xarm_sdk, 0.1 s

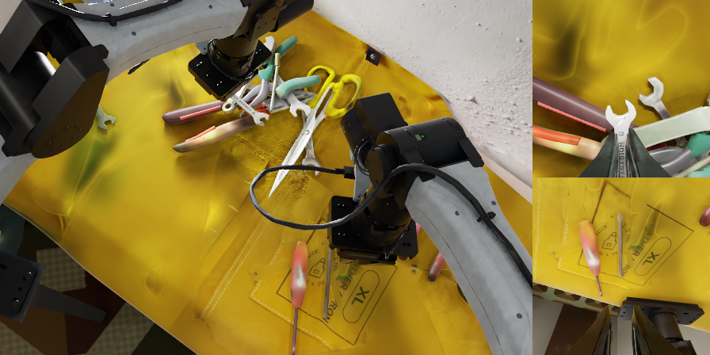R 169 -176 128, -25 -5 -97, 21 -98 0, 20. L 365 59 50, -3 2 -100, 89 -46 -3, 9. Camera 2 -3 845, 30 -5 -95, 30 -94 14
right.set_servo_cartesian([168.9, -176.0, 127.5, -179.8, 14.9, 12.4])
right.set_gripper_position(173)
left.set_servo_cartesian([364.9, 58.8, 50.2, -178.1, -0.1, 62.8])
left.set_gripper_position(77)

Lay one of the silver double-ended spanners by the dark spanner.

right.set_servo_cartesian([168.6, -176.2, 127.3, -179.8, 14.9, 12.4])
right.set_gripper_position(178)
left.set_servo_cartesian([358.8, 61.5, 90.0, -176.5, -0.2, 62.8])
left.set_gripper_position(0)
